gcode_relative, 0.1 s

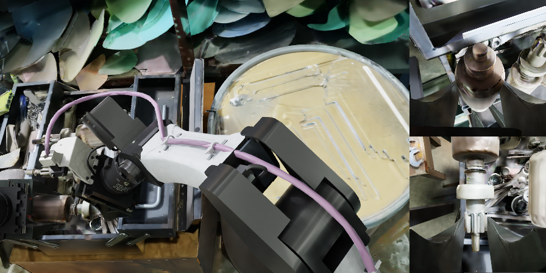R 265 260 -7, -15 69 -71, 98 4 -18, 26. L 261 364 -2, 37 -18 -91, 93 1 37, 49. Camera -1 7 697, 51 11 -86, 5 -99 -9

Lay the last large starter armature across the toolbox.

T1 G91 G1 X0.0 Y0.0 Z0.0 A0.0 B0.0 C0.0 S0.0
T2 G91 G1 X0.1 Y-0.2 Z0.9 A0.2 B0.0 C-0.3 S5.4
